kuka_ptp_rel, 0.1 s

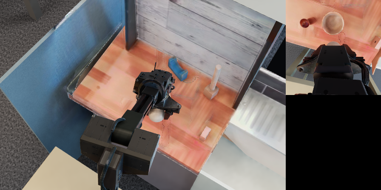R joints 16 16 26 2 48 -6, 289 84 78, -1 1 -100, 34 -94 -1, 37. Camera -17 -84 897, 36 24 -90, 56 -83 0

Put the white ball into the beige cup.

PTP_REL {A1 0.70, A2 1.03, A3 -2.77, A4 0.05, A5 1.99, A6 9.02}
GRIP(0.0)
